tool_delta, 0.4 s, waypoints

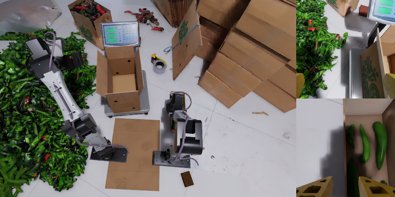R 181 961 434, 5 83 55, 100 -1 -7, 28. L -370 602 512, 1 68 74, 98 -15 12, 94. Camera 1073, 2 89 46, 100 -2 0

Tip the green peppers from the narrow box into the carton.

R497500501500499500501 L500499502500500500500
